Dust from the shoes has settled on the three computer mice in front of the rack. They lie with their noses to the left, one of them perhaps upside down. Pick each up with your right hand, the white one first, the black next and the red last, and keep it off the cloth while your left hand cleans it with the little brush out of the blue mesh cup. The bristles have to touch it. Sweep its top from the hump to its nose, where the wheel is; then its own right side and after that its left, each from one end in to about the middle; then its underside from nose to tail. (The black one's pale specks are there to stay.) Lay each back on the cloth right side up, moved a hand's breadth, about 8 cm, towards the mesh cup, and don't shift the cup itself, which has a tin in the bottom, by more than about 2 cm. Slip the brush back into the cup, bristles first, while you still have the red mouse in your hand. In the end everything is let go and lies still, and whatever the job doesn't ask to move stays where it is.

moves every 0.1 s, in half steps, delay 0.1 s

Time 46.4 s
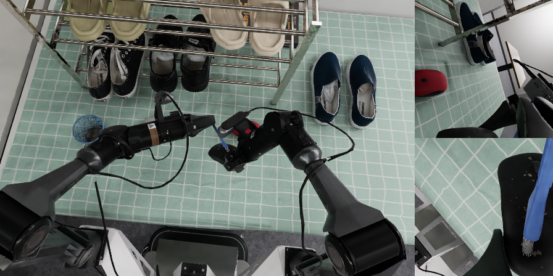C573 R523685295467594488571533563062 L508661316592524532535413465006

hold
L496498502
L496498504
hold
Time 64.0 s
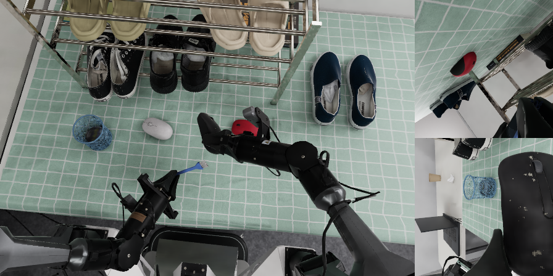C573 R506663301422554531556583497062 L482678286543543580452436560006

L488502499
L488502501
L488502499
L488500499
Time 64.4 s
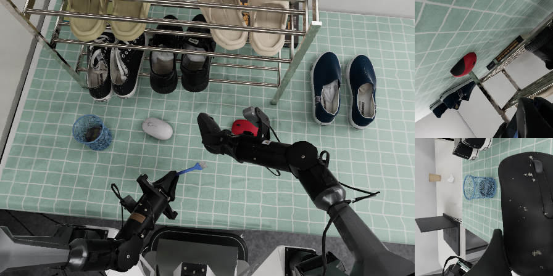C573 R506663301422554531556583497062 L482678286543543580452436560006

L492500501
L494500501
hold
hold
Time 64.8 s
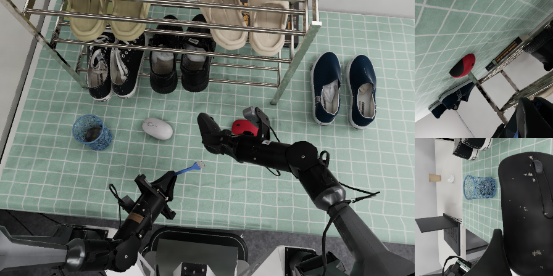C573 R506663301422554531556583497062 L481678286542543580451436560006

hold
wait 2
L503492506506506503496
L503484512515512508496
L506472517526522513496
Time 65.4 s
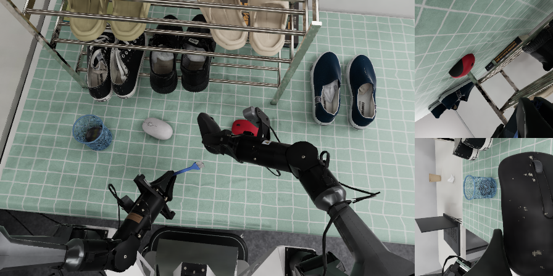C573 R506663301422554531556583497062 L481677286543541580453435559006

L508466519532528518496
R500500500523484489490 L512464515535532520496
R500500500546470481490 L513464511537532520496
R498500500575450469490 L512466503539532520496
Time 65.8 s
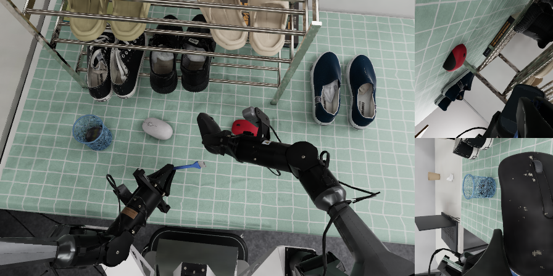C573 R506663301422554531558581504062 L481672289550532580465423553006

R498500502594438463490 L510466499539532520496
R498500500604430458490 L509466493539532522496
R498500500608428457490 L511468487539532522496
R490518503570448464490 L510472481541532521496
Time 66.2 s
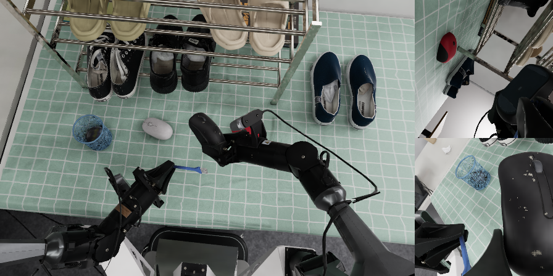C573 R506664301422554532561551561062 L482666290561521576481410540006

R483538506535468470490 L510472479540530520496
R473562509509484471490 L510478479534526516496
R467582512502488468490 L508482481528522515496
R471572513501492474490 L506490485521516512496
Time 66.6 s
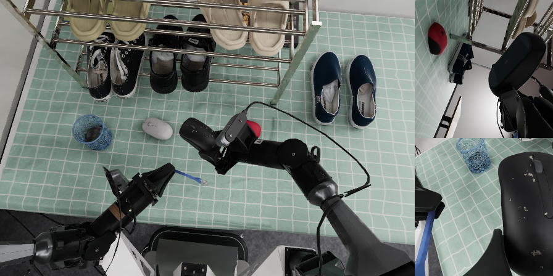C573 R503669301426561528551525582062 L483662287571512570494403523006

R471574513503494473490 L505496489513510509496
R469578514503494473490 L503500494507504505496
R469576514503494473490 L504500498504502504496
R473580513505492473490
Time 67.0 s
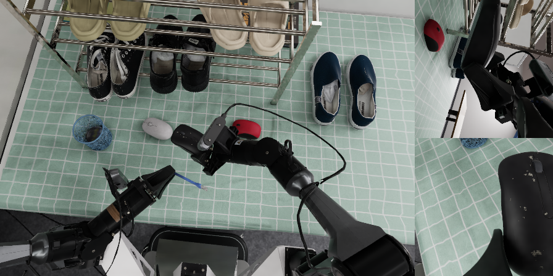C573 R498683302435572525549514586062 L483661285574510567498401517006

R473584511507492471490
R477576511507492475490
R479578508506492481490
R483574506505494487490
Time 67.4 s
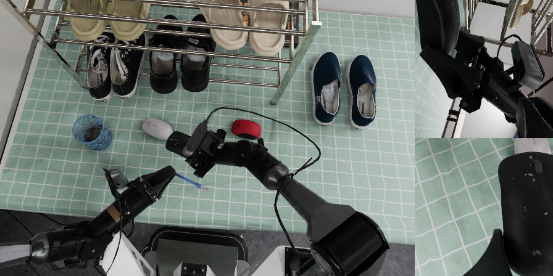C573 R494693303444579524546506589062 L483661285574510567498401517006

R485568506505494489490
R488554503503496492490
R494548503
R498542502
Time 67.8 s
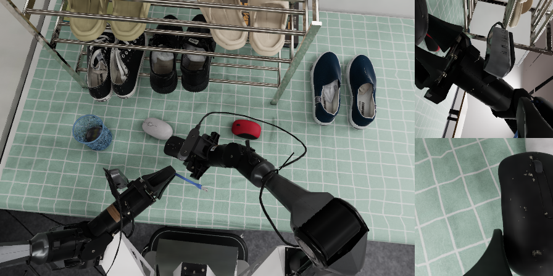C573 R492703304447582523542501591062 L484661285574510566499401516006

R500538502
R504536500
R504534498
R506530497
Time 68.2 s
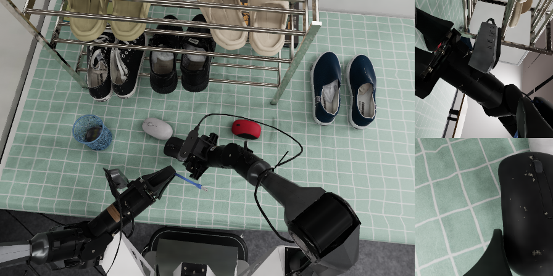C573 R491707304447581524542501591062 L484660285574510566499401516006

R506530497
R508532497498504496490
R508532497498504496490
R508526497
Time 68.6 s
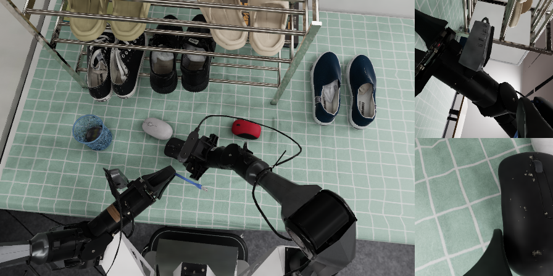C573 R492710304447581525543500590062 L484660285574510566499401516006

R506520495
R506518495498502496524
R506516495498502496524
R505516493498502496519
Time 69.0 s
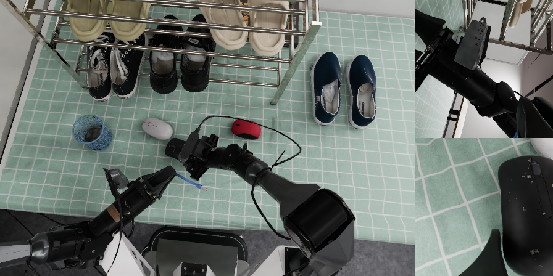C573 R492710305448581525543500590082 L484660285574510566499401516006

R505516493
R505516493
R504512496
R502508498
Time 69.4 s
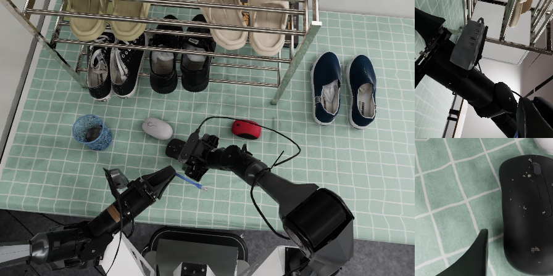C573 R492711304449582525543500590085 L484660285574510566499401516006

hold
hold
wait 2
R511478495498498502500
R521456490
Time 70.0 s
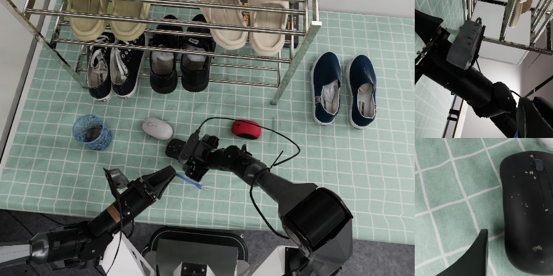C573 R492712304449582525544500590085 L484660285574510566499401516006

R551430488500498500495
R579412491500498498495
R591438508498496496500
R589468524495494494500
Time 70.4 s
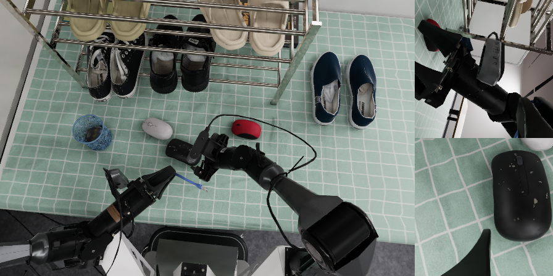C573 R501702303449583525544500590080 L484660285574510566499401516006

R584490533495494494500
R557492526498494496500
R556490528500490498500
R564492529500488500500
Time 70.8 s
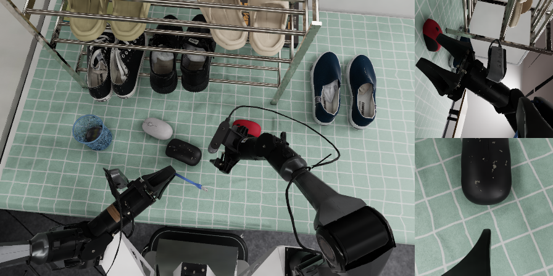C573 R513700307451585522544502590080 L484660285574510566499401516006

R577494535498488500500
R557496526498490500500
R559492523500488500500
R567488522500486502500
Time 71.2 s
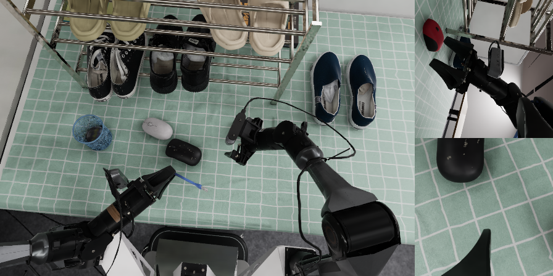C573 R525700313450585519540503592080 L484660285574510566499401516006

R580486527502484502500
R561488519502488502500
R559490519502488502500
R559492519502488504500
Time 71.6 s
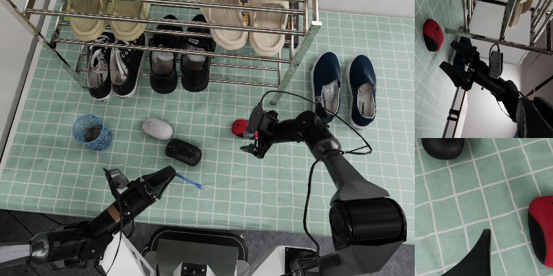C573 R535699317449584518536502593080 L484660285574510566499401516006

R561492519502490504500
R552492516502490504500
R542492511502490504500
R535492508502492504500
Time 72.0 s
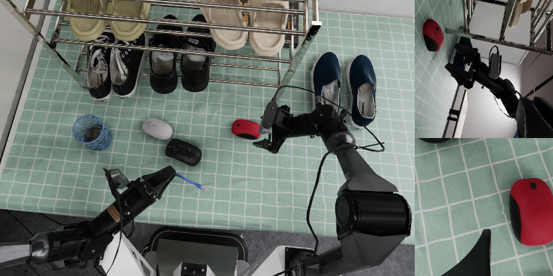C573 R544698321447583517533501595080 L484660285574510566499401516006

R529492505500492504500
R525492503500494504500
R523492503500494504500
R521494504502494502500
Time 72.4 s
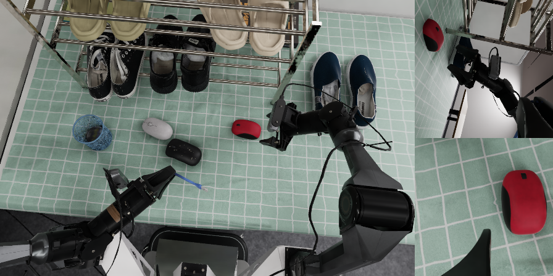C573 R548698322445582517531501595080 L484660285574510566499401516006

R521494504
R520494502
R516494500
R510494499
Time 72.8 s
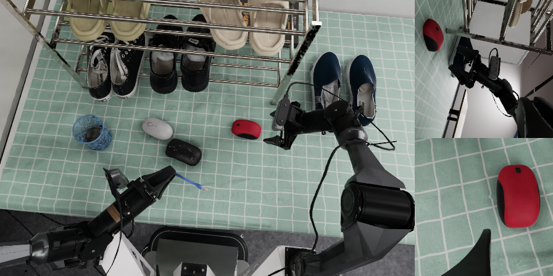C573 R551698323445581517530500595080 L484660285574510566499401516006

R506494497
R504494498
R504494498
R504494498
R504496498
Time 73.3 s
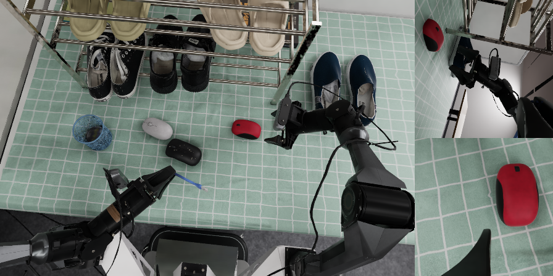C573 R551697323444581517529501596080 L484660285574510566499401516006

R504498498
hold
hold
hold
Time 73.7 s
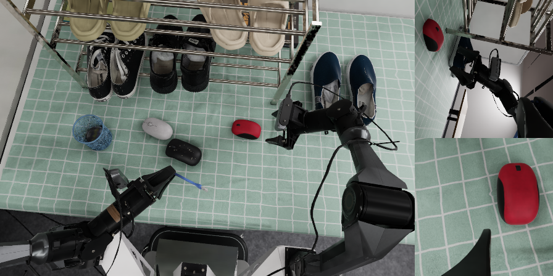C573 R552697323444581516528501596080 L484660285574510566499401516006

hold
R489516505
R477532509500498502500
R465548512
R460550517
R465542514
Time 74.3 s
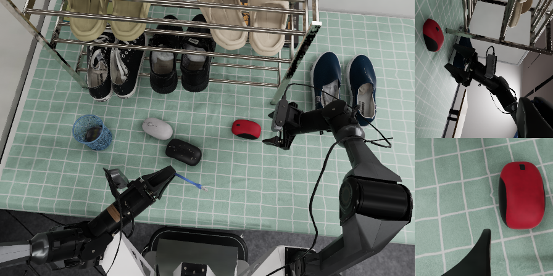C573 R548703324443581514527501596080 L484660285574510566499401516006

R471538511
R475534509
R477530507
R480526504
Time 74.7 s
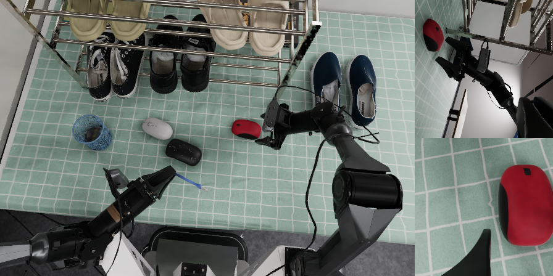C573 R545708325443581515527501596080 L484660285574510566499401516006

R484518504
R486516504
R486516502
R484518504
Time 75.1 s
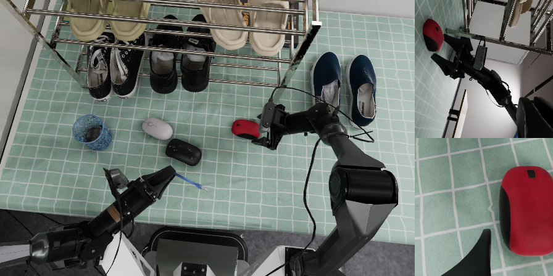C573 R543710326443581515527501596080 L484660285574510566499401516006

R484518504
R486516502
R490510501
R492508501
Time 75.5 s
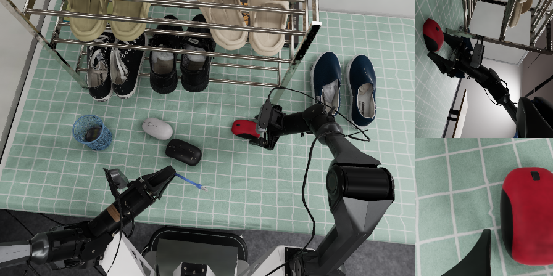C573 R542712326443581515527501596080 L484660285574510566499401516006

R494506501
R494506499
R494506499500502500460
R494506501500502500460
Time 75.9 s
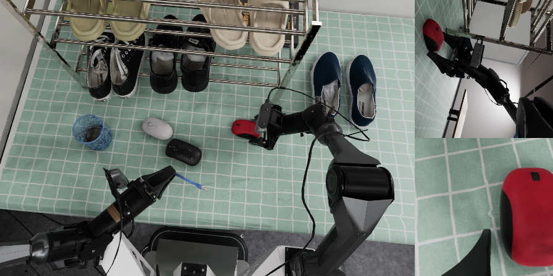C573 R542713326443581515527501596073 L484660285574510566499401516006

R496504500500502500460
R498502500500502498460
R500504498500502498460
R500504498500502498460
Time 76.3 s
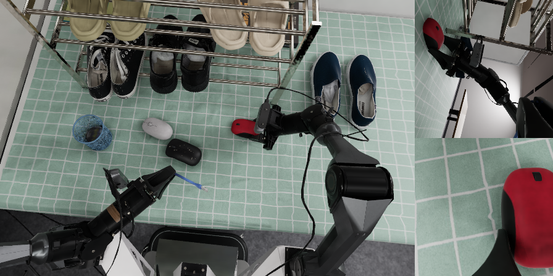C573 R541713326443581516527501596055 L484660285574510566499401516006

hold
hold
hold
hold
